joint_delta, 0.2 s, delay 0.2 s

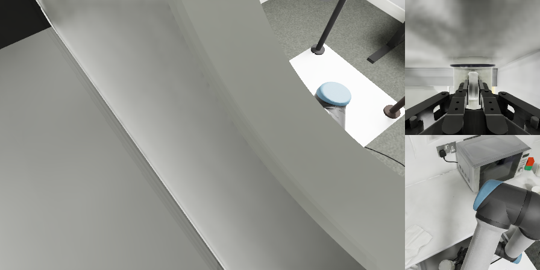R joints -232 -35 129 -119 -54 15, 332 24 -140, 1 94 -35, -100 0 -1, 13. Camera 741 184 1037, -28 -37 -89, -80 60 0

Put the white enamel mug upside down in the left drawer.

R493526485492493496487
